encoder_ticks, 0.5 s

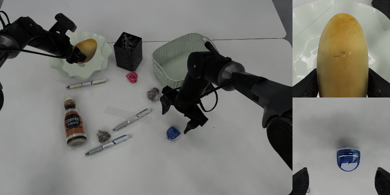R joints 24 118 -81 16 63 61, 319 -100 69, -17 19 -97, -71 -70 -2, 75. L joints -1 135 -111 -31 48 59, 560 225 78, 39 -38 -84, -68 -73 1, 51. Camera 22 -14 695, 51 0 -86, 1 -100 0
2326,3396,1127,2235,2764,2747,75,2039,3582,784,1700,2590,2721,51

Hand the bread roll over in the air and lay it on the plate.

2326,3399,1131,2232,2772,2738,75,2043,3610,777,1696,2559,2728,41
